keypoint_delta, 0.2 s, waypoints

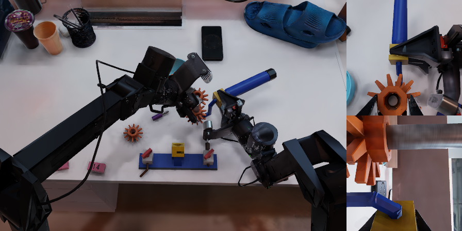R 112 751 443, -48 1 88, -1 -100 1, 34. L 38 672 402, 63 70 34, 49 -2 -87, 28. Camera 843, -2 89 46, 100 3 0

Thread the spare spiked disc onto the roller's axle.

R499500500500488500501510499 L502519500493501510503500492
